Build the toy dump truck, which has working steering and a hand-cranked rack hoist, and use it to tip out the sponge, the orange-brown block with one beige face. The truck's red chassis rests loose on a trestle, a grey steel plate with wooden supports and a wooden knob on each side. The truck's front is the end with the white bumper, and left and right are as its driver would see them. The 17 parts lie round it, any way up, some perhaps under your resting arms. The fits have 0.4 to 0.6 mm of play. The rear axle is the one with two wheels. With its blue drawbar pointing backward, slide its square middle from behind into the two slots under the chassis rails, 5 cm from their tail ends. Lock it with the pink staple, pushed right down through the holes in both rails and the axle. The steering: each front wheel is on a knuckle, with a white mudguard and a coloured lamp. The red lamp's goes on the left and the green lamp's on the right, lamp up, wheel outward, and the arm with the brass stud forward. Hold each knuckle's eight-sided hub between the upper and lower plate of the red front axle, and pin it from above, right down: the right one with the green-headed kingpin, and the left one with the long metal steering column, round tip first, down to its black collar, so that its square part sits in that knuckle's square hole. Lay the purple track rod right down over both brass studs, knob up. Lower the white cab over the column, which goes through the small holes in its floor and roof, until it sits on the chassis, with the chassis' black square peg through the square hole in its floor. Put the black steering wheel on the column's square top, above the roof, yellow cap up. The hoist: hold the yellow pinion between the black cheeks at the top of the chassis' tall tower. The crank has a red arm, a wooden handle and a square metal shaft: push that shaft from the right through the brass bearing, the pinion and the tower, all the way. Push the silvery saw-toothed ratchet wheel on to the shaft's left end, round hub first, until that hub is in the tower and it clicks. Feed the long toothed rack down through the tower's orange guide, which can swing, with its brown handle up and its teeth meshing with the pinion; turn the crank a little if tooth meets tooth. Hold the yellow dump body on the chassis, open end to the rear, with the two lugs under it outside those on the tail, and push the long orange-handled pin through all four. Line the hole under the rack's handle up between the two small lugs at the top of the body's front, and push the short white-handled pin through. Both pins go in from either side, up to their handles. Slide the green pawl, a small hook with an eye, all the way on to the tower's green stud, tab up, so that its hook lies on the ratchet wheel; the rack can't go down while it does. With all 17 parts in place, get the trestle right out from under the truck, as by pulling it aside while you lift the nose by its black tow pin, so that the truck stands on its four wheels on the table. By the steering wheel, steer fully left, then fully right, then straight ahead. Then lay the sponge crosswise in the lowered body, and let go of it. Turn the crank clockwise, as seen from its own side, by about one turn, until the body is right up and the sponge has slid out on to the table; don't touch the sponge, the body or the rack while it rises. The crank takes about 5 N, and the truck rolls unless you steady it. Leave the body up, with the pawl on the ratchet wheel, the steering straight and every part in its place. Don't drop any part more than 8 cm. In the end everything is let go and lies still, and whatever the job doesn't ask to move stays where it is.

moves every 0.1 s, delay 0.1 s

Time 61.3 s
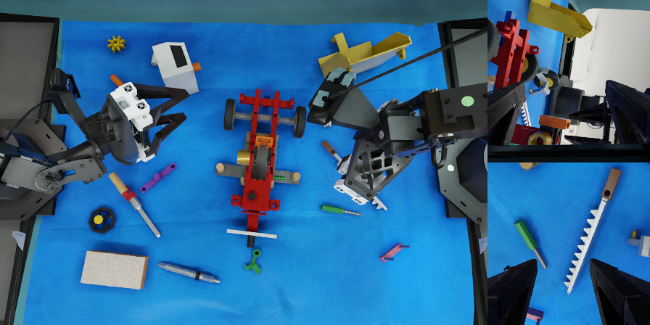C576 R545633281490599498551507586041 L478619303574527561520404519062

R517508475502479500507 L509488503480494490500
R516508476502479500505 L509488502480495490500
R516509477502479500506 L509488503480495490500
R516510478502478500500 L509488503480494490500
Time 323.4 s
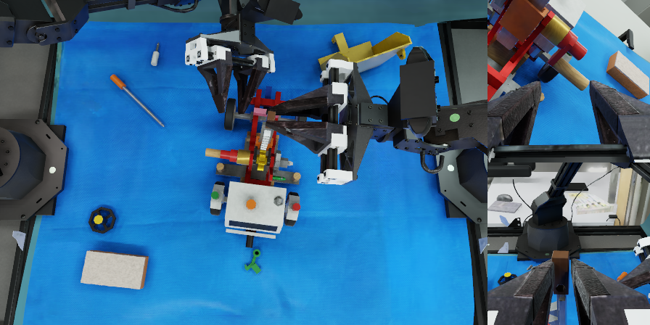C576 R510598288400498506506497600011 L495627304505527404426436478037

R500511499 L483502510504488518500
R500512500 L483502510503488518500
R500513500 L483502510503488518500
R500513501501500500490 L482503510503488518500
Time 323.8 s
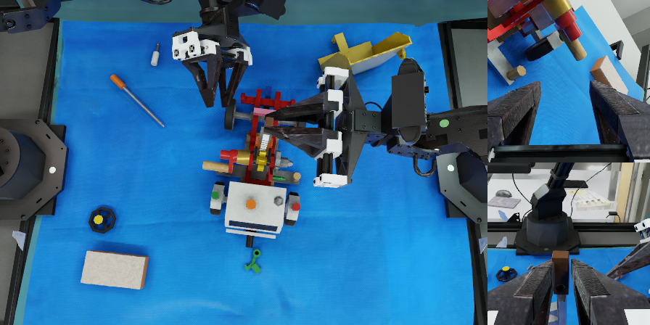C576 R509602287400498506506496600011 L489627307512532406447422467037

R500514501 L482503511503487518500
R500513502 L482504511503487518500
R501514502 L483504511503486517500
R501513502501501500490 L483504510503486517500
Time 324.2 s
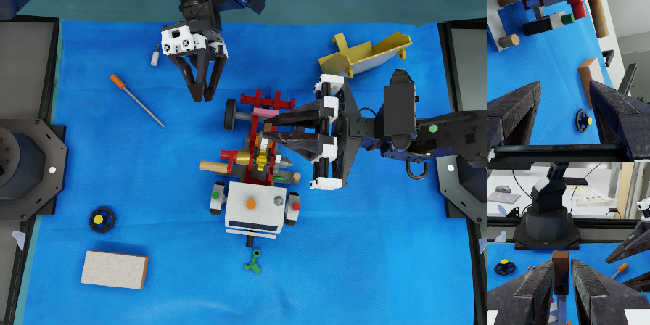C576 R509607287400498505506495600011 L483627309519537409472414458037

R501515502 L482505510503487517500
R501513502 L482505511502487517500
R501513501 L482506511502486517500
R501513502 L481506511502485518500
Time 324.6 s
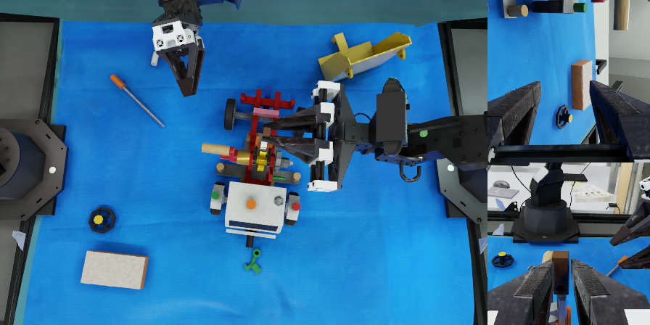C576 R509611287400498506506494600011 L478628312525544414498411454037

R500511502 L482506510502486516500
R501509502501500500490 L484506509501488513500
R501507502 L487506507501490511500
R501505502 L492505505501494507500
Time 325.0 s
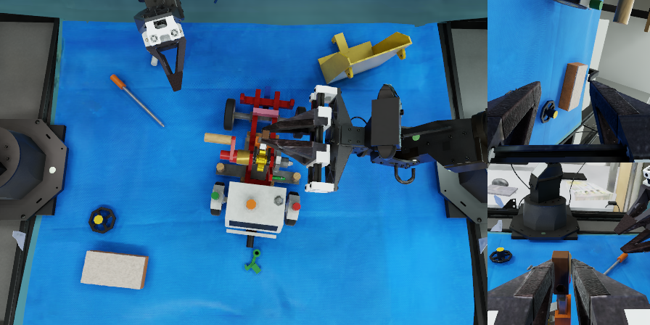C576 R509615287400497506506493600011 L472629315531550419521413455037

R501507502 L493504504501495506500
R501507502 L493505504501495507500
R501507502 L492505506501494508500
R501505502 L491505506500493507500
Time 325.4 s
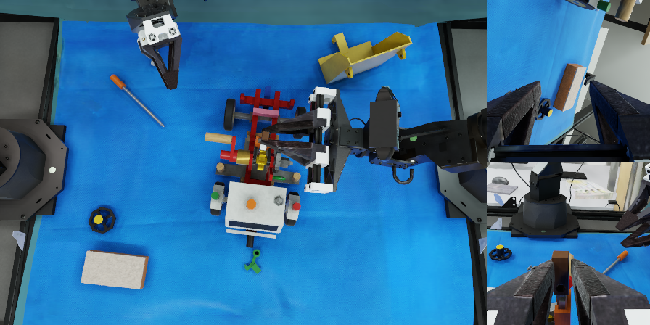C576 R509616287400497506506493600011 L470629316532553421531416456037

R501504502 L491505506500494507500
R501503502 L493504504501496505500
R501502502 L496504502500498503500
L498503501
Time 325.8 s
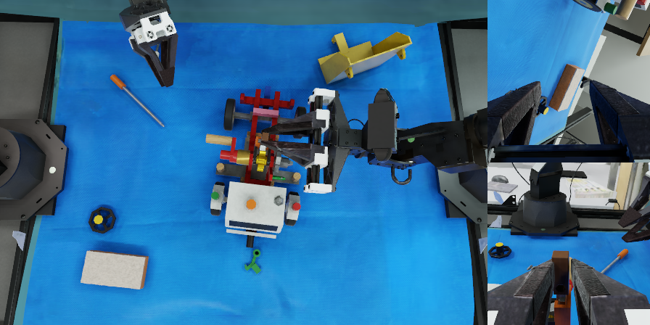C576 R509617287400497506506492600011 L468630317534555423539418458037

R501500502 L499504501
R501501502 L499504501
L499504501
L498503501
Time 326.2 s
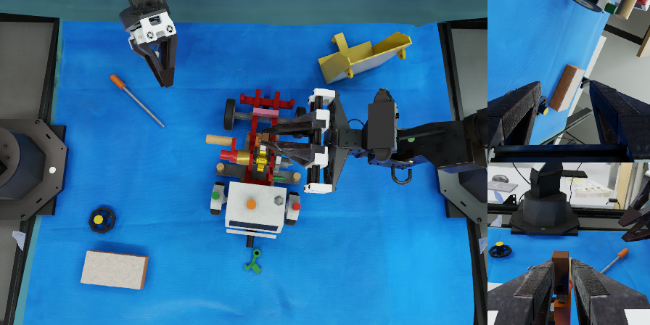C576 R509617287400498506506493600011 L468630317534555424539418458037

L498503501
L499502501
L500502500
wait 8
R500500500500500500514 L490503499499495506500
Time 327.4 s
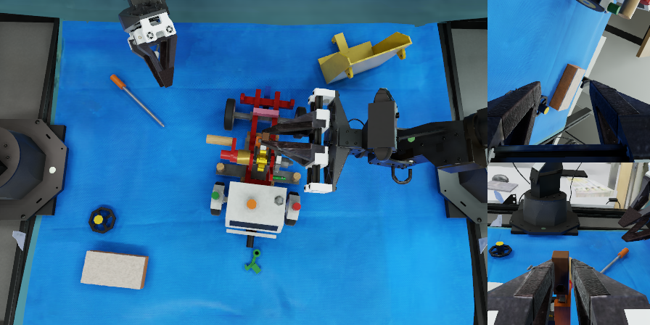C576 R509618288400498506506493600011 L468630317534555424540418459037

R500499500500500500512 L479505498498489511500
R500499500500500500509 L472505498498485514500
L471502499499484513500
R512499499 L472503499499484513500
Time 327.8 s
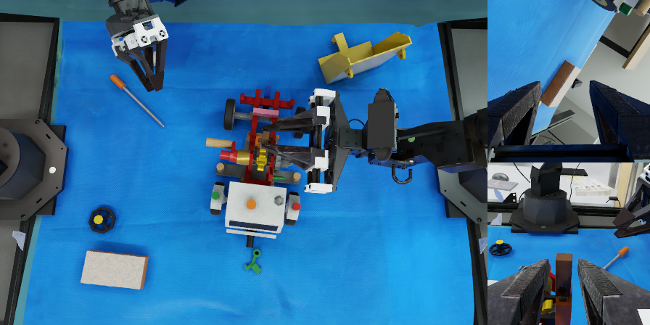C576 R510618288400498506506493600022 L461633316535557426556424468037

R525499497 L472503499499484513500
R530493508496502497500 L473504499499484514500
R529487517491504493500 L474504499499483513500
R524488526488507488500 L476505501500483513500
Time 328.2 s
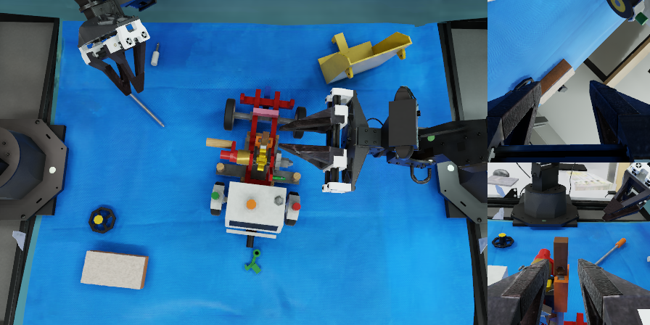C576 R517617289400501507507496600022 L452635316539562432574435484037

R520491529487508486500 L476506501499483513500
R517497529487509484500 L477506502499483512500
R515499528487509484500 L478506503499482512500
R513499526487509485505 L479507504499482512500
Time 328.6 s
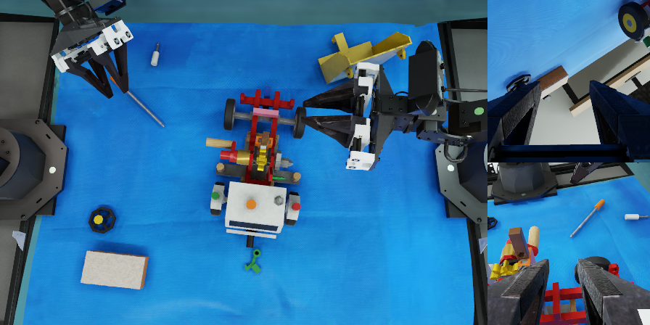C576 R525615298403521515517510598022 L444637316543567439585447503037

R511498527488510486505 L480508505499482512500
R510498526489510486506 L482508506499482512500
R509498525488510486500 L483508507500481512500
R509498524488511486506 L483508508499481512500
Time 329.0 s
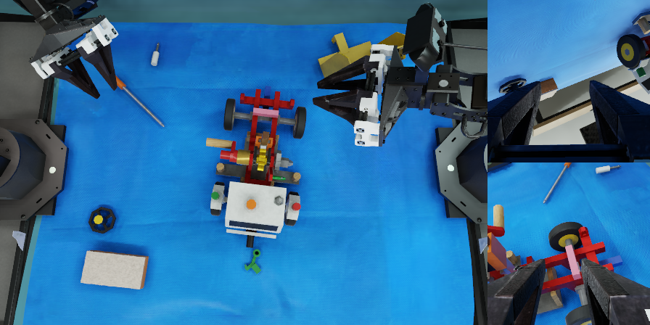C576 R530616307412542521532521593028 L438640318546572448589461524037

R509498524489511486500 L483507508499481511500
R508498523489511486506 L482508508499481511505
R508497523490511485500 L482508508499481511505
R508497523490511485506 L483509508498481511500
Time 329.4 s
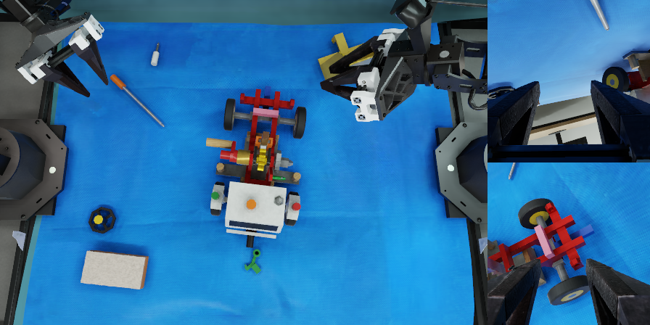C576 R533617315425561525549527583035 L433642321547578458585474546040

R508500523490511485505 L483509508498481511500
R507500522489511485506 L484509509498481511500
R507500521489512485500 L485509511498481511500
R507501520489512485500 L491511517498482512500
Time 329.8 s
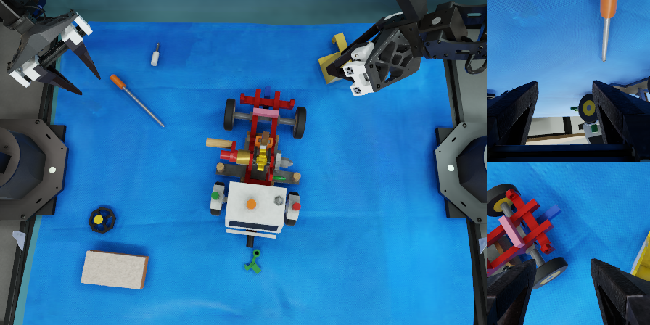C576 R537618322442578525565526572042 L428645325545582466574486566042

R506502519490511485500 L495512523498482513500
R506503519490511485505 L506514529499488511500
R506503519490511485505 L516514533501494509500
R503501514494507490500 L515509523502499505500
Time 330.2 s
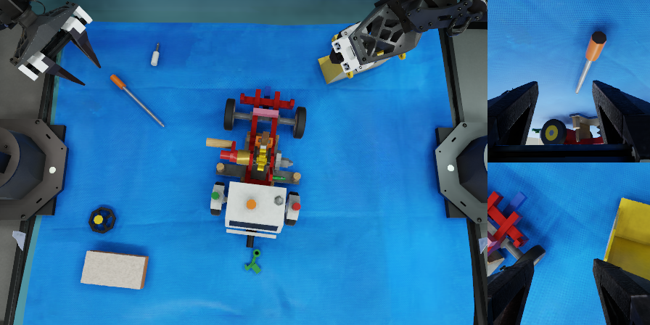C576 R540620328462590520579521558046 L427649333540587473560498580042

R503502514494507490500 L509508512501501503500
R504503515493509488500 L503510505
R506506517491511485500 L502507502
R507506517491511485500 L502504502
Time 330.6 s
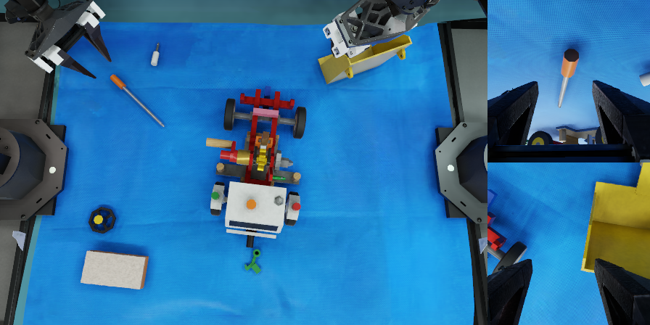C576 R542623333478596514587513548048 L429652337537589473559499581042

R505509514493508488500 L502502500
R502509510495505493500 L502501500
R500508507497503495500 L502501500
R499506506498503497500 L502501500
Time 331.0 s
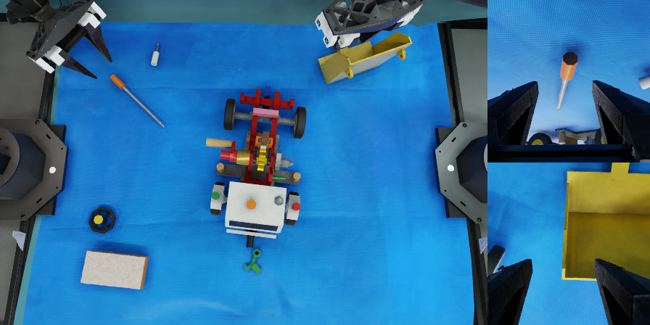C576 R544627336493599507592504539048 L429653337537589473559500581042

R498505506499502498500
R497502505500502499500
R497502505
R497503504
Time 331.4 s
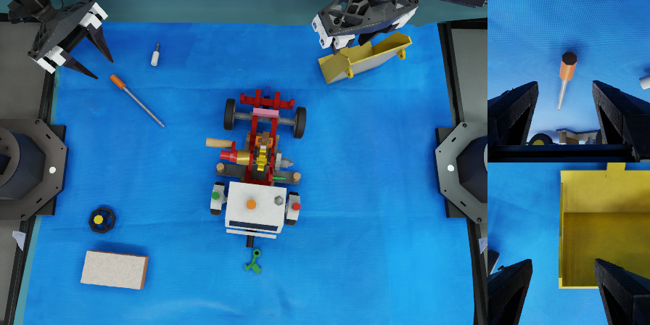C576 R545630337496600505593501536048 L430653337536589473560500580042

R497503504
R499502503
R499501502
hold
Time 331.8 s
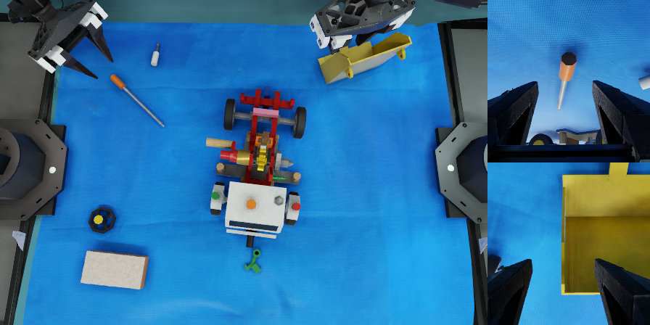C576 R544631338496600506593502536048 L430653337536589473560500580042

hold
hold
hold
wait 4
R499509502500500500466 L503505499501500500483
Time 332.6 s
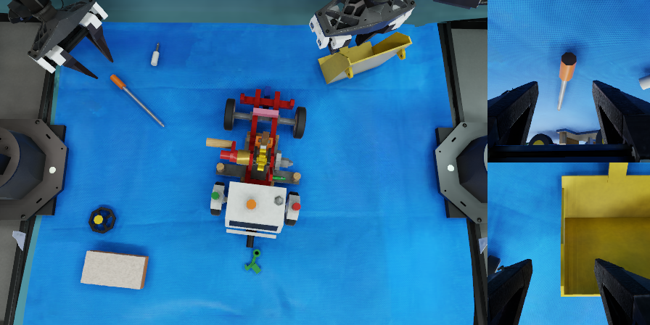C576 R544631338496600506593501536048 L430653337536589473560500580042

R500518503500499500466 L506510496501501500483
R500524503500500499480 L508515494501501500490
R500523502 L507516492
R500519501 L505515492
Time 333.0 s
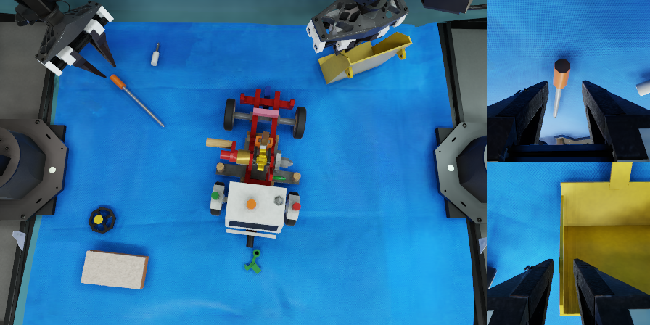C576 R544637339497600506593501536015 L432656338536590475560498580026

R500515501 L503510493
R500513500 L502507494
R500512500 L501506494
R501511500 L500505495
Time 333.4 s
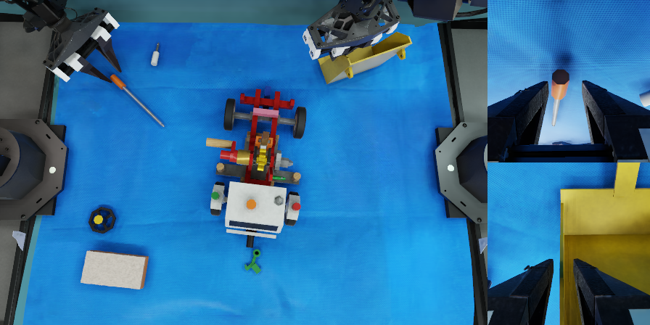C576 R543642339497600506593501536015 L434659337536590475560498580026

R501509500 L500504495
R501508500 L500503494
R501509500 L499502495
R501506499 L499501495
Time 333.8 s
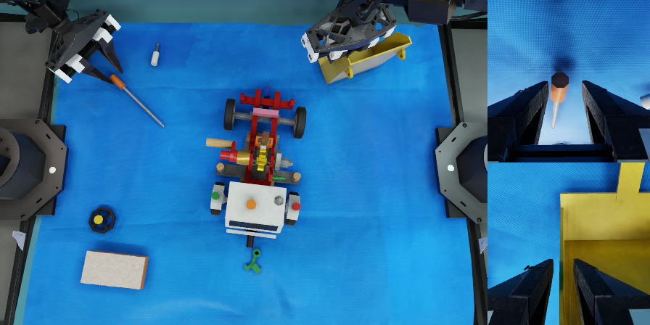C576 R543645340497600506593501536015 L434660336536590475560498580026

R501504500 L499502495
R501501500 L499502495
R501501499 L499501497
R501501499 L500501498
